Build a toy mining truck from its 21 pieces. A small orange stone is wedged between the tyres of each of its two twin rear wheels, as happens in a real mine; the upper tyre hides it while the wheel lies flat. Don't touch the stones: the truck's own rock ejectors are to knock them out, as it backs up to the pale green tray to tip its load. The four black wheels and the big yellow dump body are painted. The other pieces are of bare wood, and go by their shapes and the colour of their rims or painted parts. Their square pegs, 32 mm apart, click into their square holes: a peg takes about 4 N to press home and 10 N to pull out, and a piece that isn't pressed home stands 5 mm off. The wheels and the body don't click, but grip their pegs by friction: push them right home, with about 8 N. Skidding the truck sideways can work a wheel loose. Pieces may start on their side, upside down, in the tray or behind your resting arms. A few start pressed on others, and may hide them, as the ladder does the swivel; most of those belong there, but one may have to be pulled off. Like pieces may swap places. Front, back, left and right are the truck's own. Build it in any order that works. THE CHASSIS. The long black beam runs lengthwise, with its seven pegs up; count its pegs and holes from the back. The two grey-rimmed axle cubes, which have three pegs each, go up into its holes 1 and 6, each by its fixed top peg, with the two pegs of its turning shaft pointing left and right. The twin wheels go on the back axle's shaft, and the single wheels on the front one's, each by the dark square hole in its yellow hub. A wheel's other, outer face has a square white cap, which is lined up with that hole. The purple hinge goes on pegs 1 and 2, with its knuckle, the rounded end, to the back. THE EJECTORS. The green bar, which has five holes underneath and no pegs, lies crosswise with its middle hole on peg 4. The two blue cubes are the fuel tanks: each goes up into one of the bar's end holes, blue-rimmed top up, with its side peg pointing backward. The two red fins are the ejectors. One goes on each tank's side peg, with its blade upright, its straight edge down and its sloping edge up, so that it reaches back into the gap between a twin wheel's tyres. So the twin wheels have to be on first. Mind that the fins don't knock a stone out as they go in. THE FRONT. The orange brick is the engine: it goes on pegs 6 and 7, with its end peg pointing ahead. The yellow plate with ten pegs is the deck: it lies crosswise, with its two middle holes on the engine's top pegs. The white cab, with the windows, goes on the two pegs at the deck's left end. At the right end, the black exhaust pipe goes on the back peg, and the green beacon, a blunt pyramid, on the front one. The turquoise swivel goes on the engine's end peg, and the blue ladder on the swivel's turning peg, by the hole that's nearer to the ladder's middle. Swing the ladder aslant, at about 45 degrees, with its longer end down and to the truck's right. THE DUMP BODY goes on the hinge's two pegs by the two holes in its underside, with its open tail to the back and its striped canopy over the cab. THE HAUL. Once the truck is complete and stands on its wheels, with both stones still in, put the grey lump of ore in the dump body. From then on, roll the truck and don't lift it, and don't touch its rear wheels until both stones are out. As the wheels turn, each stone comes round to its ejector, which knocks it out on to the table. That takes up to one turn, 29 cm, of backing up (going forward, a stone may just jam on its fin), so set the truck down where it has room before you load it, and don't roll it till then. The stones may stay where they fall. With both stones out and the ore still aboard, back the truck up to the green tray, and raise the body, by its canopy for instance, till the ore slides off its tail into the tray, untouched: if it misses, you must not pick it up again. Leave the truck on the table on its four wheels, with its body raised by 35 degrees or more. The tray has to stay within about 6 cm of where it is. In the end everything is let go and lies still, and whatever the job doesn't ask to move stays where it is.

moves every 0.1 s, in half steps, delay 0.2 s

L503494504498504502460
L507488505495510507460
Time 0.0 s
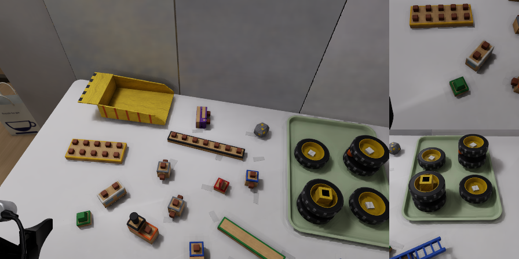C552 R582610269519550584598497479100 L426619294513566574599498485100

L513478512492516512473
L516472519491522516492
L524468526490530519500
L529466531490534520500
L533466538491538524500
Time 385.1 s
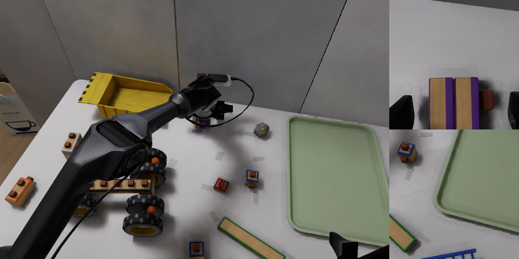C552 R570622292497572570600497507099 L506668397500588548600503494068

L503500505504502499460
L503500505504502499460
L503500505502502500460
L501500506502502500460
L501500506502502500460
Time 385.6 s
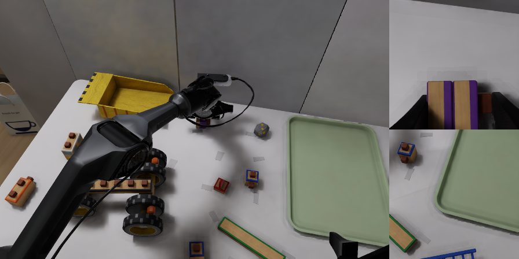C552 R570622292497572570600497507099 L506668398501588548600502494042

L501492504
L500484502
L500468502
L498454502
L498446502
L501440506
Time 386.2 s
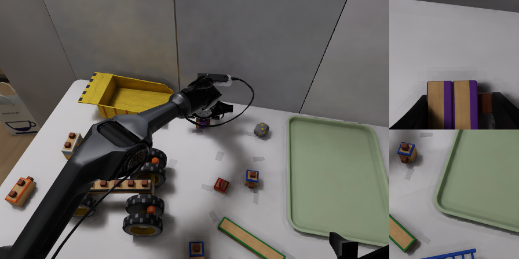C552 R570622292497572570600497507099 L506668398501588548600503493042

L501454506
L501470506
L501480504
L501484504
L501484506
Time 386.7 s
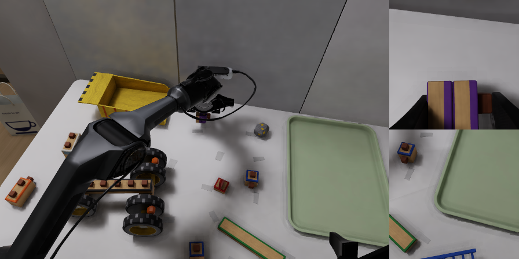C552 R570622292497572570600497507099 L506662398501588548600503493042

L501484506
L501484504
L501484504
L501486504
L501486504
L501484504
L501484504
L501486504
L501486504
L500482502502506500490
L502480500498510500490
L502474500498520500490
L502470502496526501490
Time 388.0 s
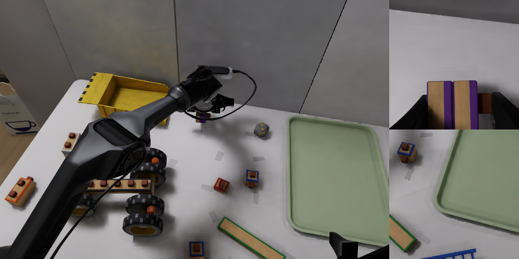C552 R570622292497572570600497507099 L506661398501588548600503493042

L502466502498534502490
L504466499498540502490
L505468495498542502490
L505472493498544500490
L504476491498546500490
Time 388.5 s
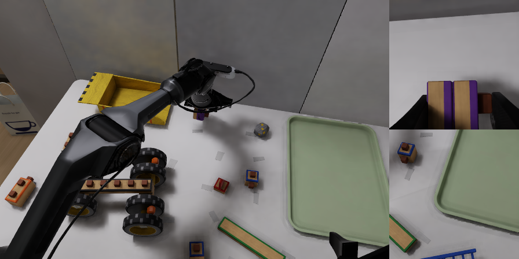C552 R570622292497572570600497507099 L506658397508590543596505471042

L504478489498546500490
L502480489500546500490
L501482487502546498490
L501484485502548498490
L501486485504546497490
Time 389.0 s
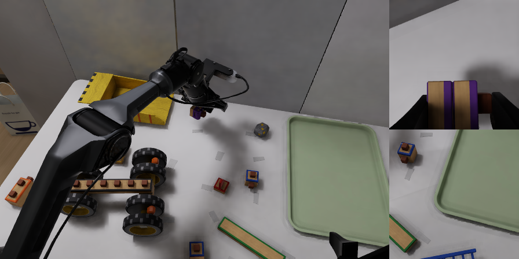C552 R570622292497572570600497507099 L506655394520592534581504442042

L499486486505546495490
L499488484507546494490
L499492484507546492490
L499492484509546492490
L496496482509544492490
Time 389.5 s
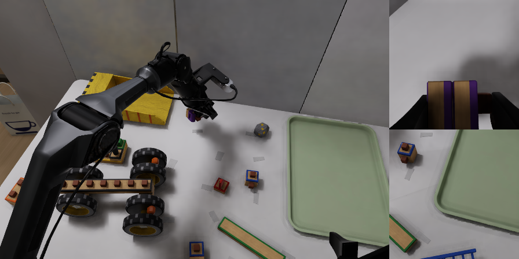C552 R570622292497572570600497507099 L504655391531592524558502418042

L496498482510544490490
L494502483510540490490
L494506483510538490490
L496518489509528492490
L499526494507518492490
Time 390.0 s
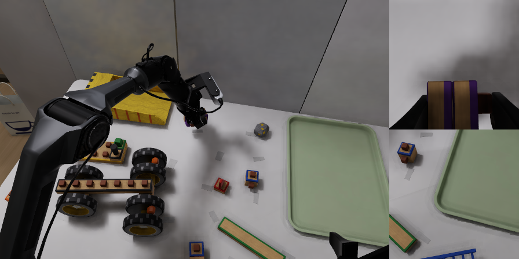C552 R570622292497572570600497507099 L503658386542590514529501404042

L500528500505510495490
L500520502503504495490
L500522502
L498524502
L498526502
